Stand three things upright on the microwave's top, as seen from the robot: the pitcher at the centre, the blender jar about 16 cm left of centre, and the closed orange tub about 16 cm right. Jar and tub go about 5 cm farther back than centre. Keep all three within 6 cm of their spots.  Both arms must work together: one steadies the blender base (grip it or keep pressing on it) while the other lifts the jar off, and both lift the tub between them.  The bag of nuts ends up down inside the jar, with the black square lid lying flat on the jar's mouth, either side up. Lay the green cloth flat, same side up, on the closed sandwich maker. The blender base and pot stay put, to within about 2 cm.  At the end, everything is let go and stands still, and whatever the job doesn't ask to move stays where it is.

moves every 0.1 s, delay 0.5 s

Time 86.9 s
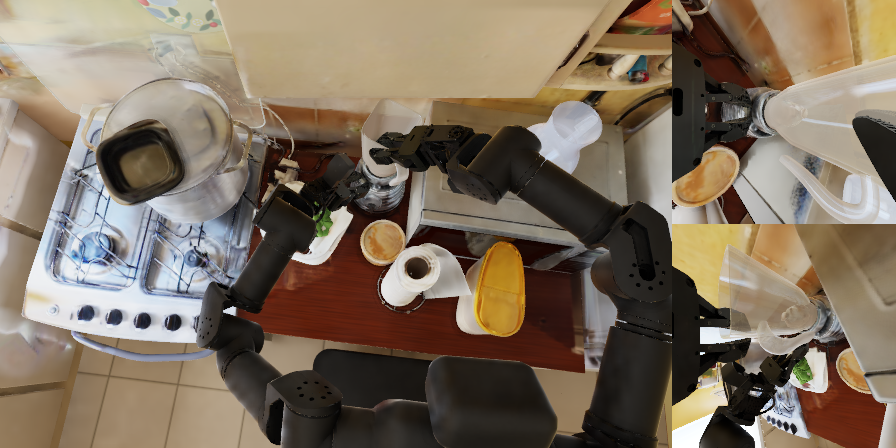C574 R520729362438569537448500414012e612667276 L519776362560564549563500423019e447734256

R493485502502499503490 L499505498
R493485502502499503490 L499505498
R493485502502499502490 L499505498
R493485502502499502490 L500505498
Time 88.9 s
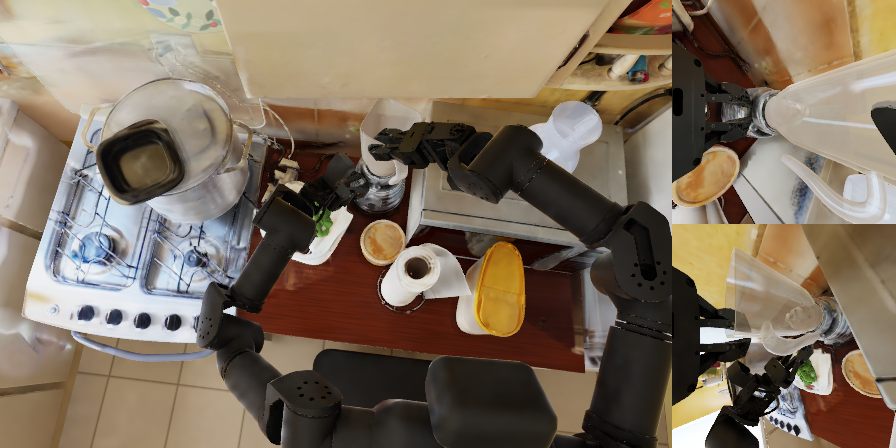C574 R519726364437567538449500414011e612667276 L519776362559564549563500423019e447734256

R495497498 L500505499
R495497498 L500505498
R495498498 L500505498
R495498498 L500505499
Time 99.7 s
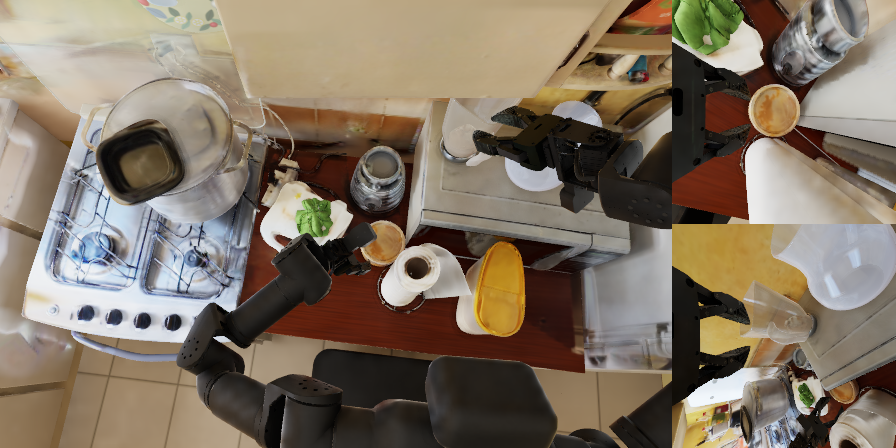C574 R571689355460566563422511438044e647654256 L519798315546585525548500412049e438734242

L535493534490492498488
L531495535490491500492
L526494530492493500491
L521493523494495499495
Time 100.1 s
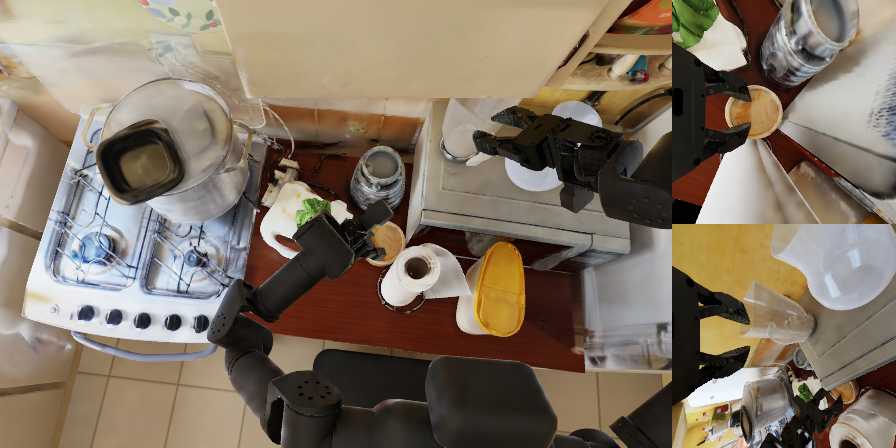C574 R571689355460566563422511438044e647654256 L530794323544588518555490417042e454737258

L512495513498498499500
L507495506
L503496502
L503496502
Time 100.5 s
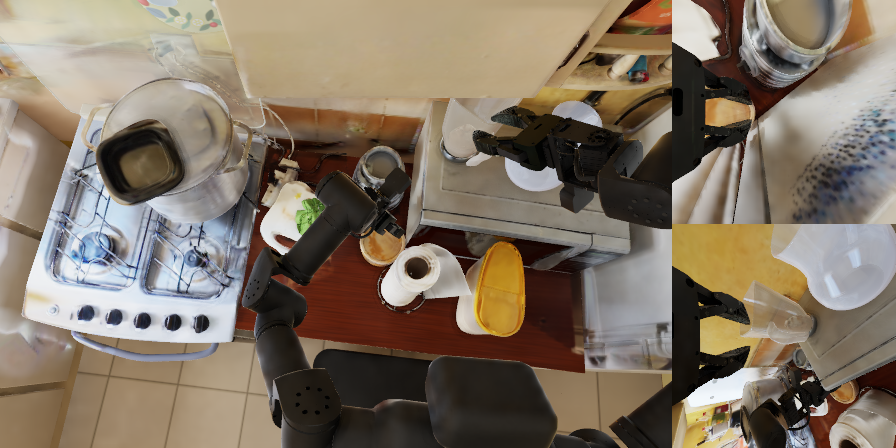C574 R571689355460566563422511438044e647654256 L543794335543590509564477427030e471731273

L503496502
L503496503e499495503
L502496502e499495503
L501497502
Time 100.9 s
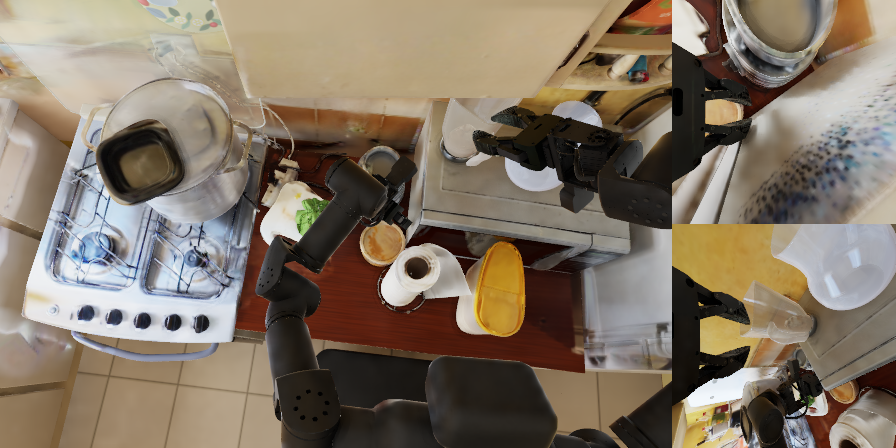C574 R571689355460566563422511438044e647654256 L546794339543590506566474430027e477727278

hold
hold
hold
L501509500
L501519501499500500500
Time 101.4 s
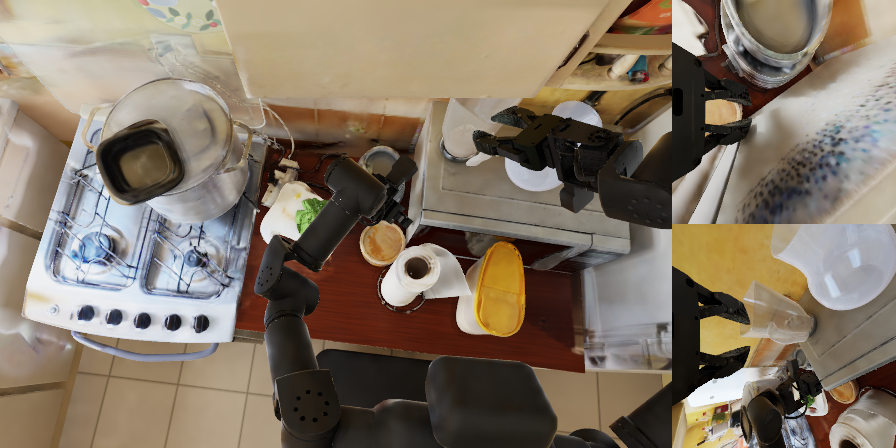C574 R571689355460566563422511438044e647654256 L547793339543590507566474429027e477726278

L501523500
L501522500
L498513490503505501500
L496506479507510501500e470502490
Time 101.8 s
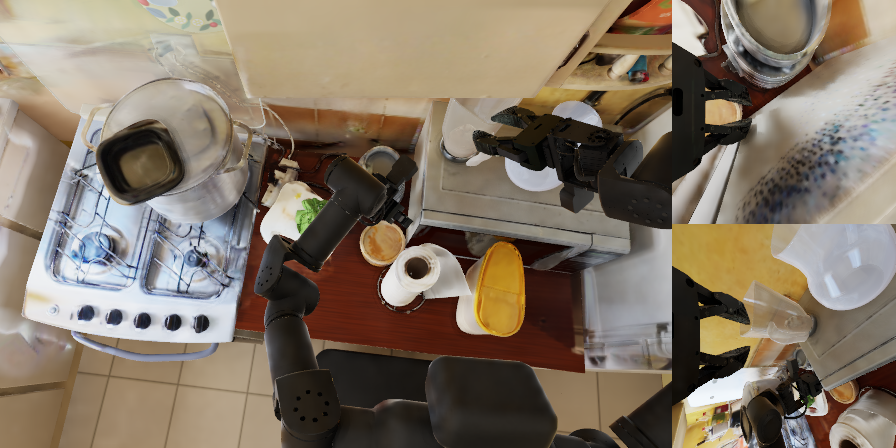C574 R571689355460566563422511438044e647654256 L547793339543590507566474429026e476726278

R505487486499502504500 L492504476509513501510e463501488
R511474473498504507500 L488504476510513503510
R500484463493509519500 L482506477510507505516
R483504458488514531500 L477506477509502506511
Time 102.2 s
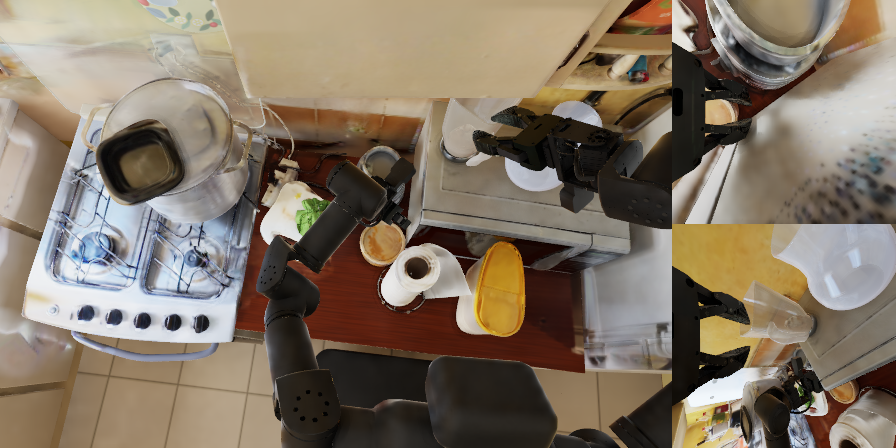C574 R571689355460566563422511438044e647654256 L547800340543590507565474429026e476727278

R471530454478513531500 L471506481505491506512
R464538452472511528500 L469505487503482506507
R457540453471511523500e509533500 L470504483500482504507e496524471
R457544452470512519500e505532504 L472504476499485502500e492519471
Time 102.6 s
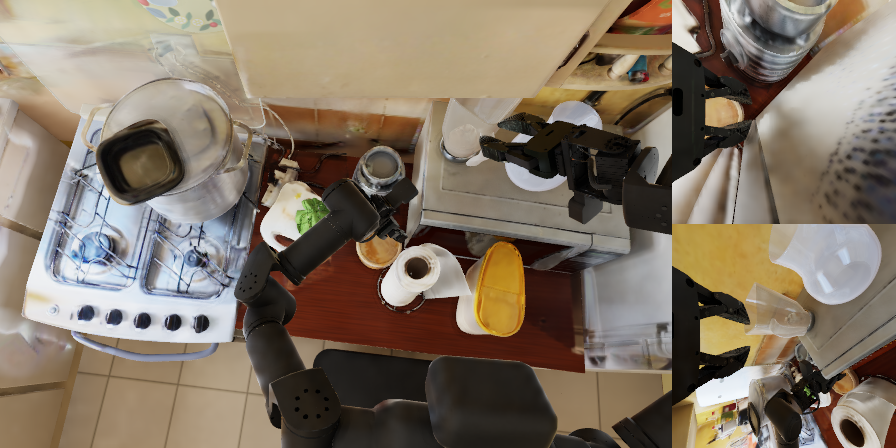C574 R571684348456564563419501442044e651655252 L544801333543589513554487417035e464729273

R455546450471512516500 L467505475499490503500
R457547450473512513500 L472505469497496502500
R457548449474512511500 L474504467498501501500
R458550448475513509500 L472503469499504502500
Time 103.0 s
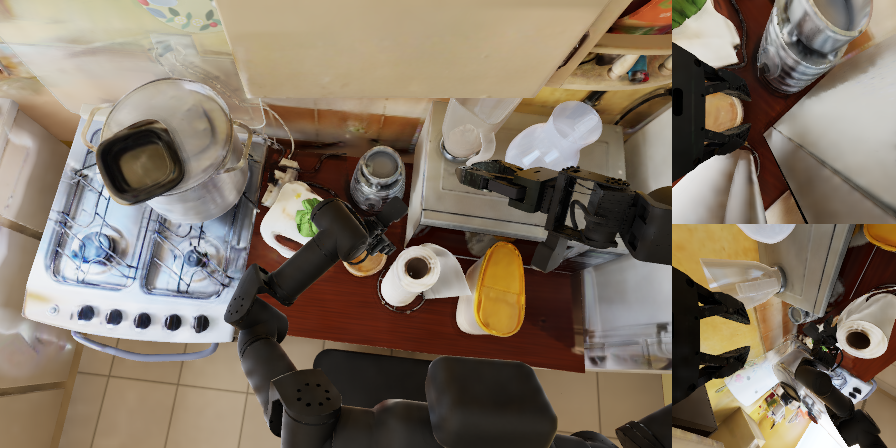C574 R560689332442559556419456462044e661665246 L534802328532591526564499423046e460736264

R459551447476513509500e475534528 L472503468499507502500e454473483
R460551445477513510500e468543531 L473502467499509501500e450463485
R461553445476513512500 L473503471500508502500
R461554446476513512500 L478503475500507502500
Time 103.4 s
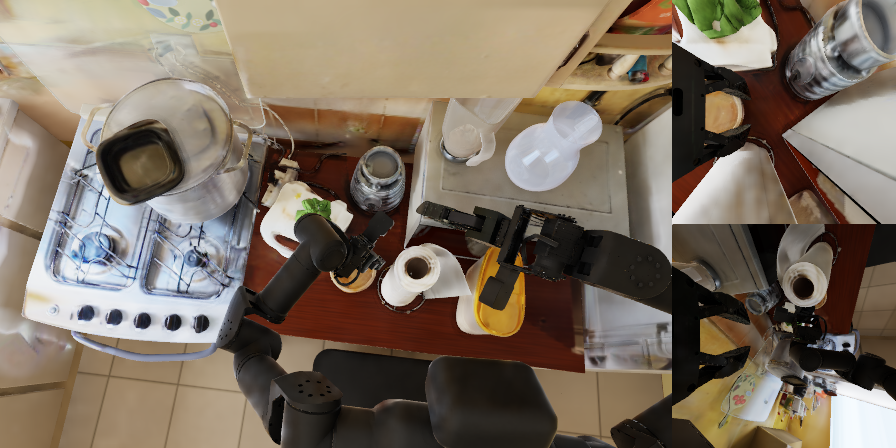C574 R541707313436564543432427507044e660677250 L523802316527592528573499432050e453741252

R464558450475514513500 L484484481501506500500
R466560451475514514500 L486466487502505498500
R472566457473516514500 L470467484503510496511e456424478
R484543471482509509500 L472483485502509497511e464431480
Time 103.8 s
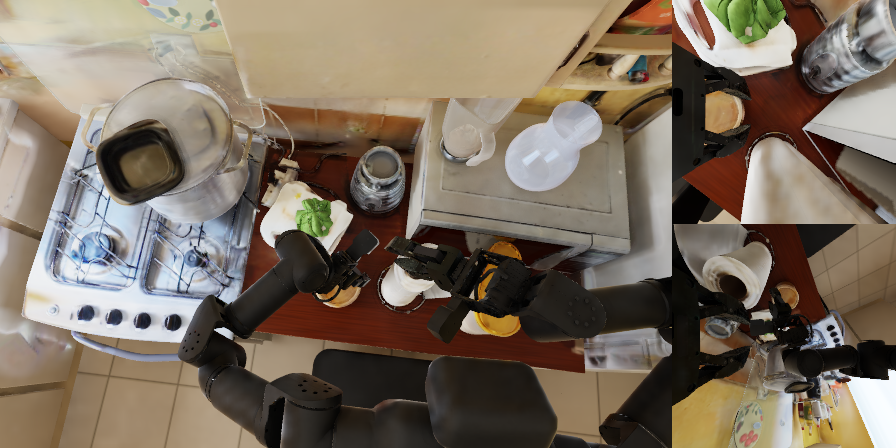C574 R526726296436567537450427546044e650690259 L513802305529592525567499426050e437731246

R488546477481511508500 L461495479500509500509
R492528489488508506500 L474494479500510497500
R494548485482513505500 L464505478501508499513
R497530496489511504500 L467510474501505496512
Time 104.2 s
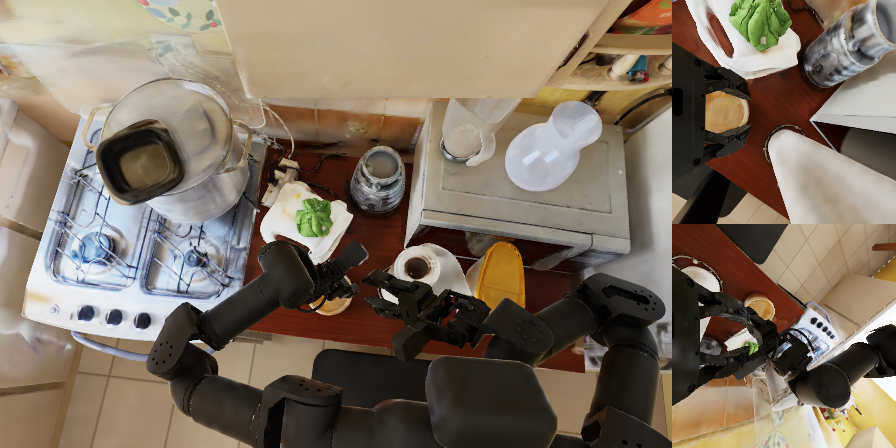C574 R515745283432565533474436573044e635714263 L508796298532592523561499421050e428722241

R497549487482514505500 L452516470501503494509
R497529495489510504500 L460513475501502495500
R506550493483517503500 L464533476504499492509
R509559504481527505500 L474548480509499484508
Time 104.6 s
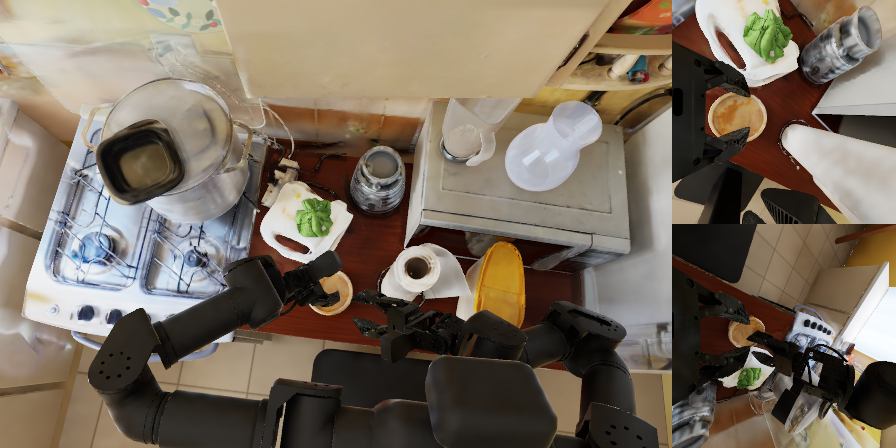C574 R509763274428564527492455589044e631735249 L497788294542588522549499413061e416687235

R510573499478532506500 L483551482504498489507
R505564497482532508500 L498538494501498496500
R495546498489520506500 L506514504
R487532499494507503500 L502504502
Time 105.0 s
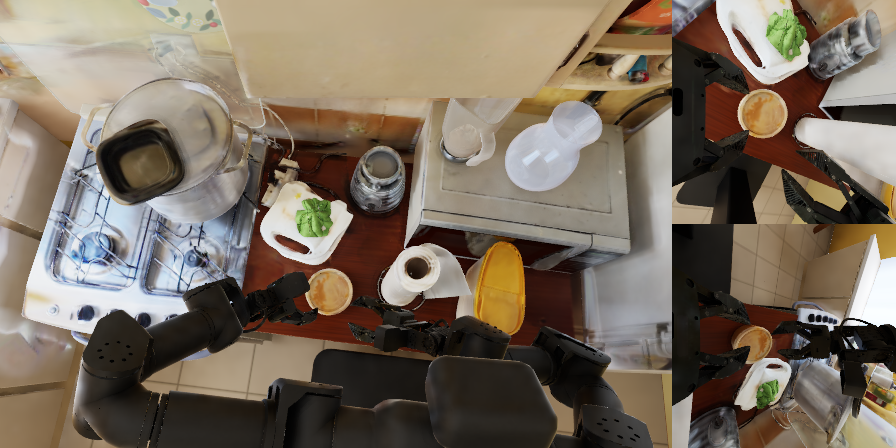C574 R508779273430565530515473595044e627748231 L484792285554581524542499409073e417669233

R491512505 L498500502
R498503503 L498500501
R500499502
hold
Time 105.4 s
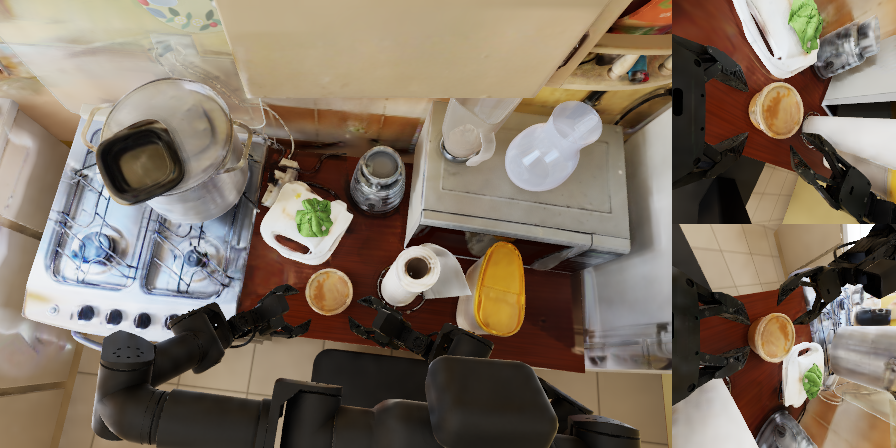C574 R511802276438566542554497584044e619757207 L480808280564571530542500409080e415685230

hold
hold
hold
hold
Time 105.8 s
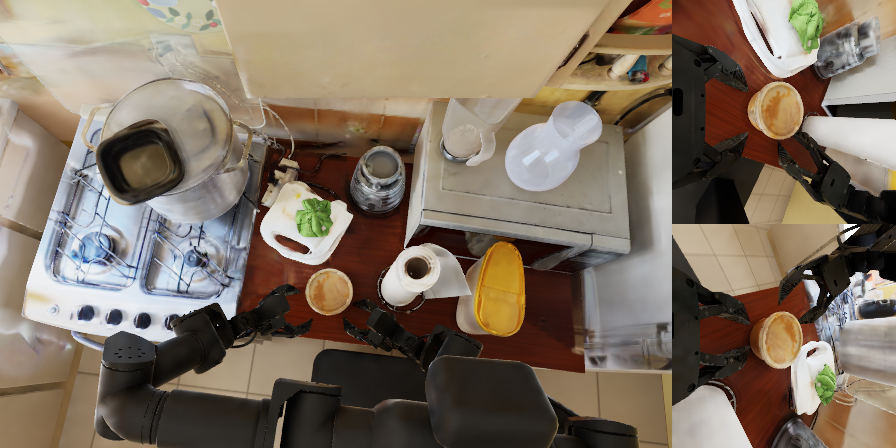C574 R508808277438567542557500582044e615758204 L481808281564571530543500410080e415687230

hold
R500497506 L509501507
R499494512500501499500 L518501513
R495495512 L523498512
R490497509 L518497508
R491500505 L512499505
R492500504e497500511 L510499505
R495495501e501499511 L507495503
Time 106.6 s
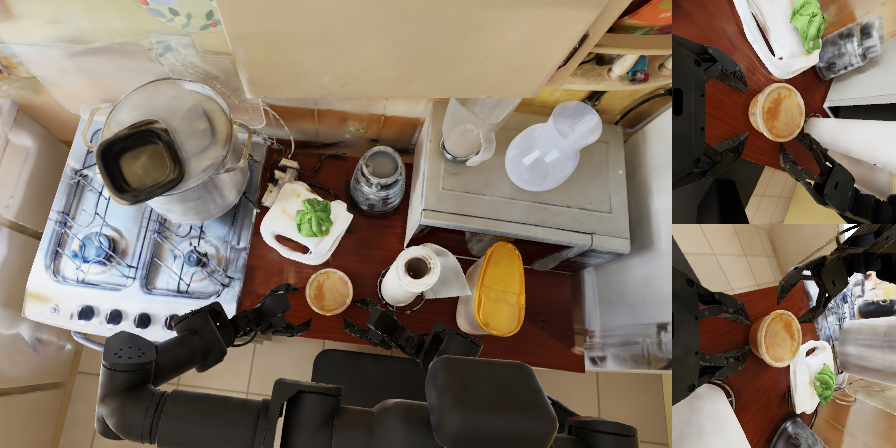C574 R508807278438567542557500582044e615758205 L480809282563572530543500410080e415687230

R497490499 L507489500
R497483499 L507482500
R496478499 L506478500
R495477500 L506479501
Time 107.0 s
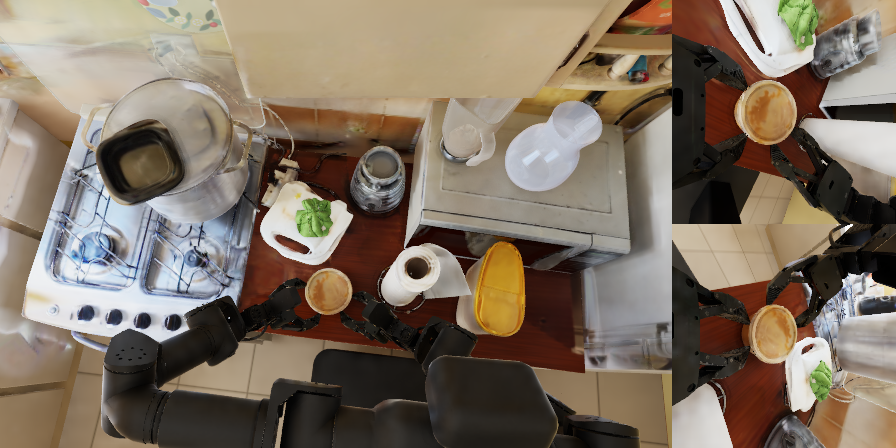C574 R506806282440567543558499582044e611758208 L486809285563572530543500410080e415690230

R495478500 L506481501
R495485500 L506488501
R495491500e501499506 L506493501
R495495499e502499505 L507496500
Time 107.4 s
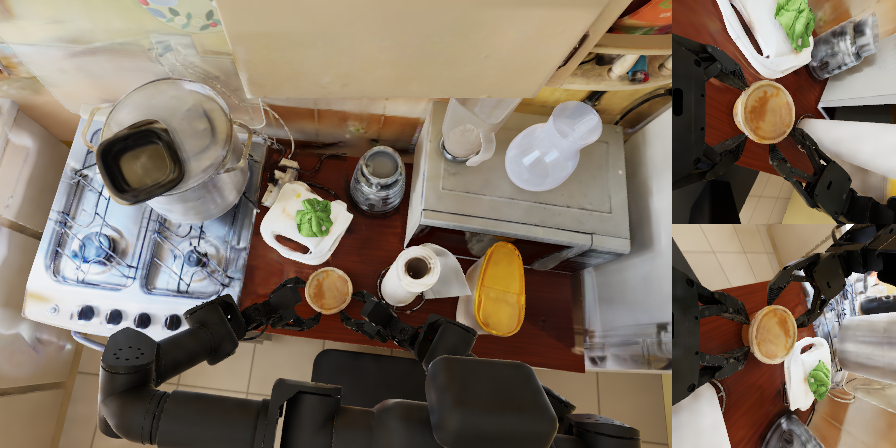C574 R506804282441568543558499582045e611758211 L487805285562572530543500410081e415687231

R496496499 L507496500
R496496499 L507496499
R496496499 L507496499
R496496498 L507497499
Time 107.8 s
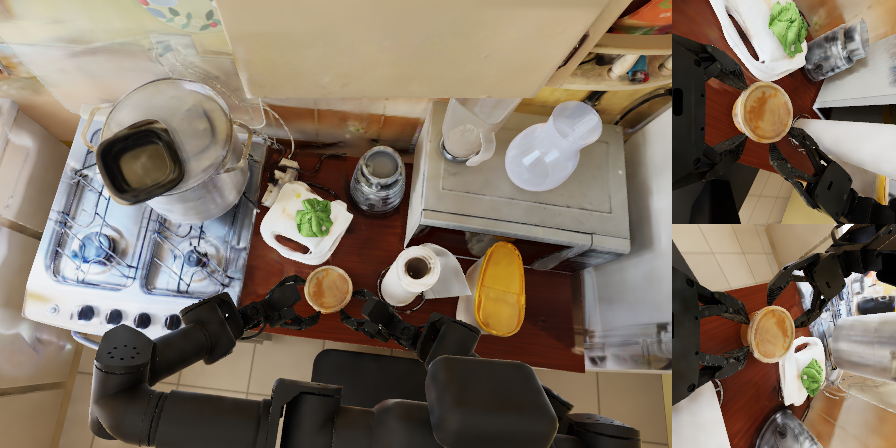C574 R506799282441568543558499581045e610758212 L487801286562572530543500410081e415682231

R496497498 L506497499
R496497498 L506497499
R496497498 L506497499
R496497498 L506497499
R496497498 L506497499
R496497498 L506497499
R496497499 L506497499
R496497499 L506497499
R496497498 L506497499
R496478497 L506479498
R496459496 L505460496
R489443494502496504500 L500448492501498497500
R486441489503494506500 L496447486502496496500
R485440492505494510500 L495446489502496494500
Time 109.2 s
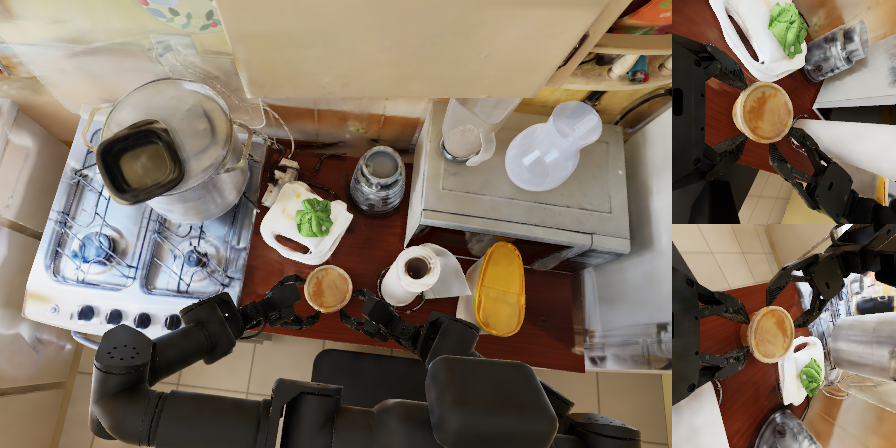C574 R506798283440568543558499582045e610758213 L487801286562572531544501410082e415680231

R485439499507496513500 L495445496503497493500
R486440504507497513500e505496515 L497444503504498493500
R487442506507497513500e505496519 L498444506504499493500
R492441511507497512500 L503443511505500492500
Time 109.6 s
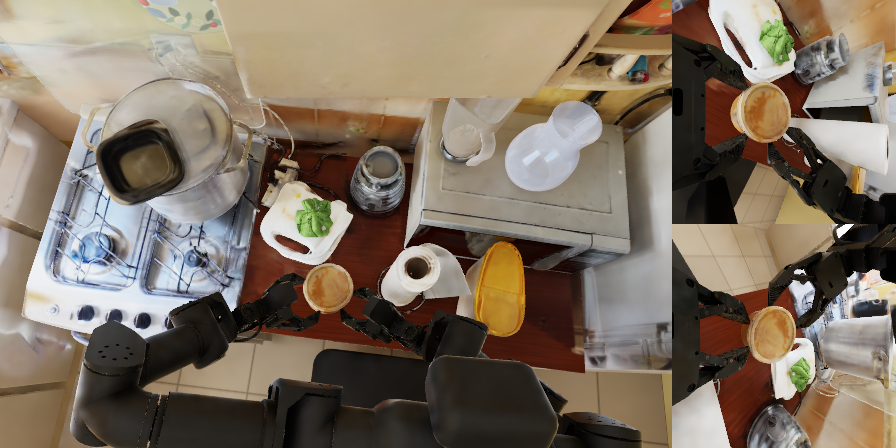C574 R506784281439567542556499583045e607758215 L486785284564570533545500411082e418666231

R496443510506497510500 L507443511504501492500
R506444513505498509500 L517446513504501492500
R514446514504498508500 L525449514505501493500
R526455516504498507500e518491521 L537457517505501493500
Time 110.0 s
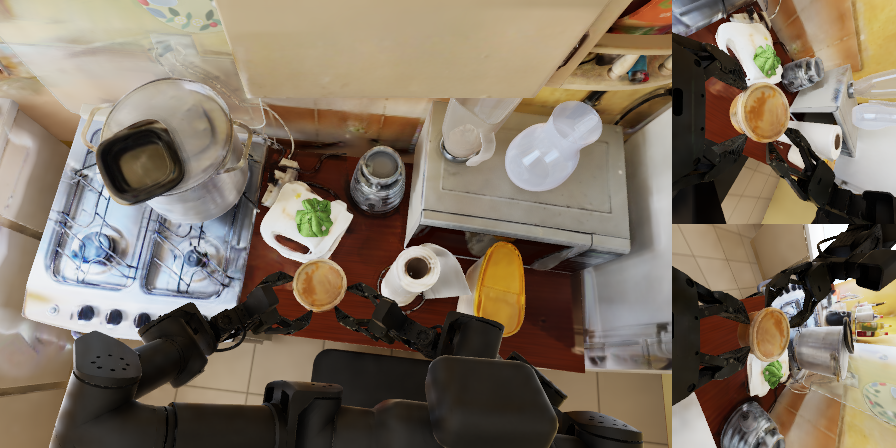C574 R501762282428553545553499585046e606757219 L482763284567563539550500414083e424648227

R534462517503498506500e532489520 L544463518505501493500
R542474518502498504500 L551472518505501493500
R544481518502498503500 L554477518505501493500
R546486516 L556481516504502493500
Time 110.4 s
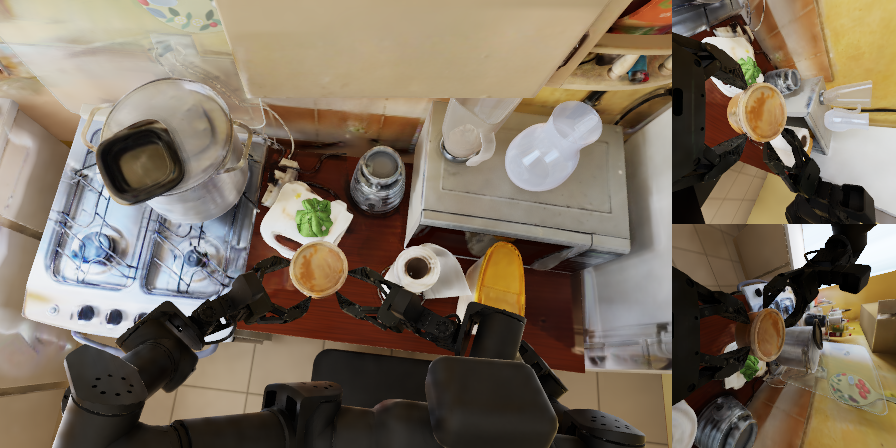C574 R503741287421541547551499586046e607755226 L485742290572554543552499415083e431637222

R547488514e551479502 L556482514504502493500
R548488513500498499500e553475502 L557482513504502493500
R549489512499498497500 L557482512503502494500e490521528
R549490511498499496500 L558481511504502494500e492523531
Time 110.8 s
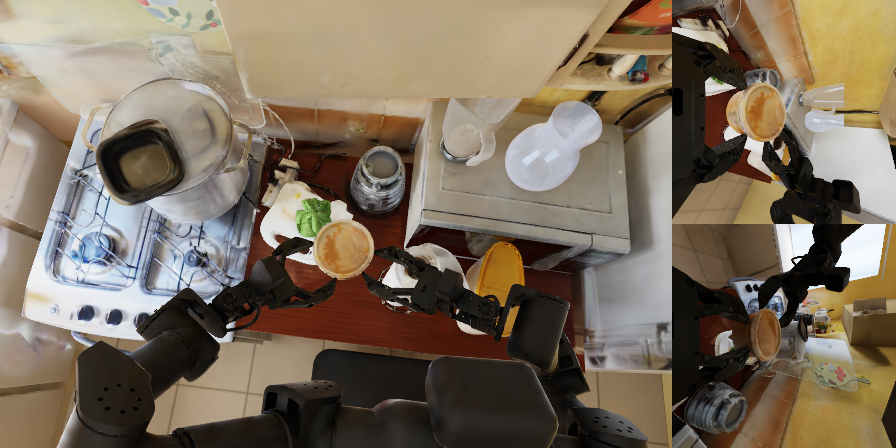C574 R518727296418532547550500587046e618751231 L500730298575545548554500416084e433635222

R548488510498499497500e542470496 L557482510504503495507
R549489507497499496500e544466491 L558483507503503495500
R550491505497499495500 L558484506503504495500
R551492503497500495500 L559486504502504495500e514522549
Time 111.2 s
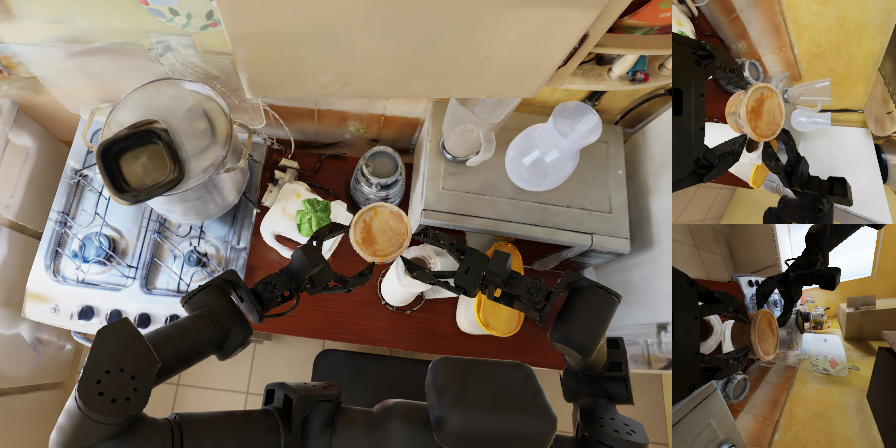C574 R538721303418532547549499587047e637744231 L520725306578538550554500416084e429642229

R551494502497501495500 L559490503502505496500e526511552
R551497500496502494500 L559493501502506496500
R551499498495503494500e528467475 L559496500502506497500
R551502496495504494500e525468471 L559499498501507498500
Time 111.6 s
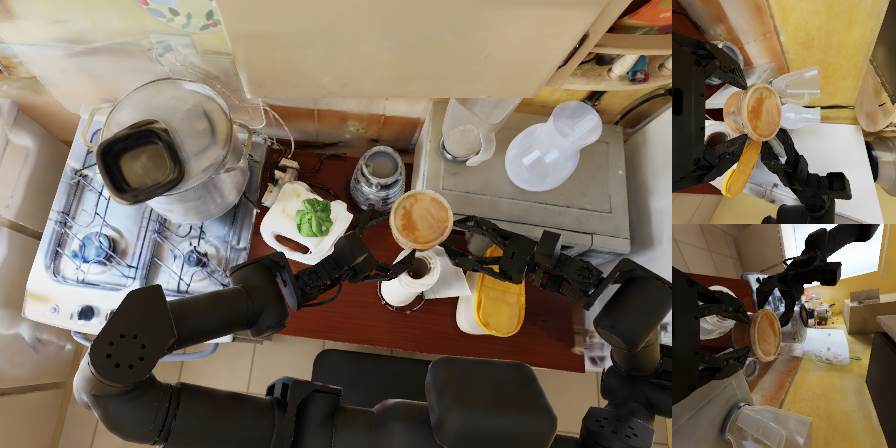C574 R558717308420537546549499587047e652733229 L541719311580531552554500416084e428651244

R551505494495505494500 L559501496501508498500
R550508491495507494500 L559504495501509498500e543512534
R550510490494508494500 L559505494501510499500e541516530
R550512489494508494500 L558507493501512499500
